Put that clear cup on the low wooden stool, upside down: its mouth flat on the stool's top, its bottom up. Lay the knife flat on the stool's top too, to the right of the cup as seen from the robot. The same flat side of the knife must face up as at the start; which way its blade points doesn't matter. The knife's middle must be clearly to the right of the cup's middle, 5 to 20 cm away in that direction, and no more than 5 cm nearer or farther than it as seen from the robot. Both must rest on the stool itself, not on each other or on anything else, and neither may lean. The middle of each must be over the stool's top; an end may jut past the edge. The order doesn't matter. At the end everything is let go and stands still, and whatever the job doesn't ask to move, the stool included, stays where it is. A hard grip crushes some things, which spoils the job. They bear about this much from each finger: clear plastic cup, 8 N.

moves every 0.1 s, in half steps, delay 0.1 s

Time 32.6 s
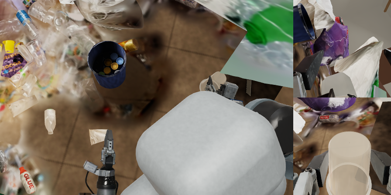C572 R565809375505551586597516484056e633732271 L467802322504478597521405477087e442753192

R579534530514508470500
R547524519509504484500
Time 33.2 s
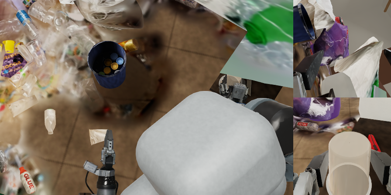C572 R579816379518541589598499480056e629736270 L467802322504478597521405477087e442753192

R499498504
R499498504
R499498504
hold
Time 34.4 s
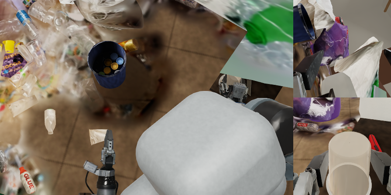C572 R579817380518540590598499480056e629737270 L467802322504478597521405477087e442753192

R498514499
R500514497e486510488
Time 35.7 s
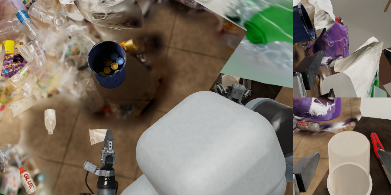C572 R578818380517539590598500481085e627738268 L467802322504478597521405477087e442753192

R486482442494486500500
R483476421492482501500
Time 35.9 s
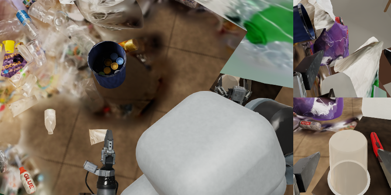C572 R578817376514540590599499485085e629734267 L467802322504478597521405477087e442753192

R480470412490480502500e531420460
R484476429493484502500e520436464
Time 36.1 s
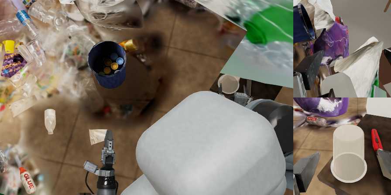C572 R576814368508543590600499492085e633728264 L467802322504478597521405477087e442753192

R493482452496492502500
R495490478
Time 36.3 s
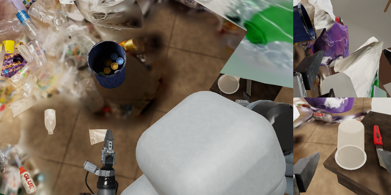C572 R575812362503545589600499497085e635722261 L467802322504478597521405477087e442753192

R496498492
hold
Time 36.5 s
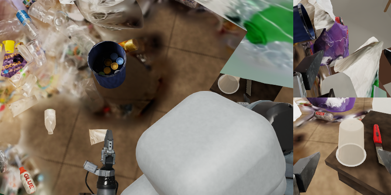C572 R574812360503546589600500497085e635720261 L467802322504478597521405477087e442753192

hold
hold
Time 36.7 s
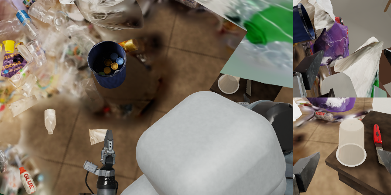C572 R574812360502546589600500497085e635720261 L467802322504478597521405477087e442753192

hold
hold
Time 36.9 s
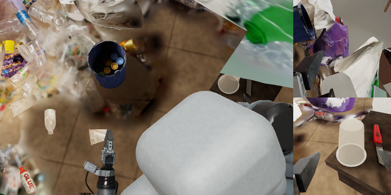C572 R574812360502546589600500497085e635720261 L467802322504478597521405477087e442753192

hold
hold
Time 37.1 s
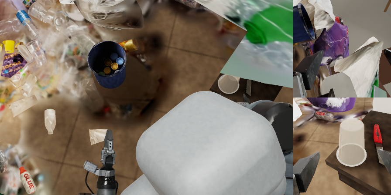C572 R574812360502546589600500498085e635720261 L467802322504478597521405477087e442753192

hold
hold
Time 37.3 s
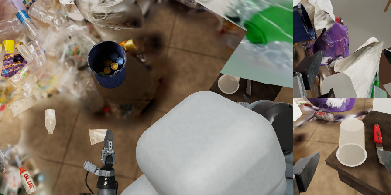C572 R574812360502546589600500498085e635720261 L467802322504478597521405477087e442753192

hold
hold
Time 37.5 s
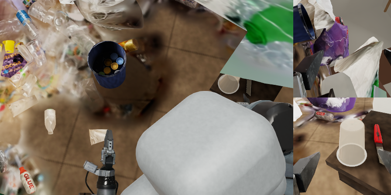C572 R574812360502546589600500498085e635720261 L467802322504478597521405477087e442753192

hold
hold
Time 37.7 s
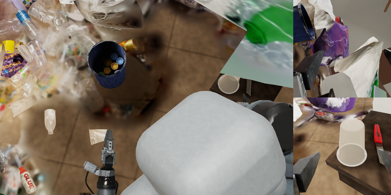C572 R574812360502546589600500498085e635720261 L467802322504478597521405477087e442753192

done
